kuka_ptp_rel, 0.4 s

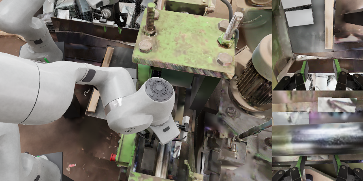R joints 7 -7 2 -147 1 139 29, 437 -234 168, 0 0 -100, -34 -94 0, 64. L joints -31 -31 27 -159 16 130 90, 348 264 206, -1 -3 -100, -95 31 0, 59. Camera 347 -490 974, 7 48 -87, 99 -14 0

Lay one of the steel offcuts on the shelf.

R: PTP_REL {A1 0.01, A2 0.02, A3 -0.03, A4 -0.03, A5 -0.01, A6 0.06, A7 -0.01}
R: GRIP(62.8)
L: PTP_REL {A1 -0.26, A2 -0.01, A3 0.51, A4 0.50, A5 0.16, A6 -0.52, A7 0.14}
L: GRIP(59.9)
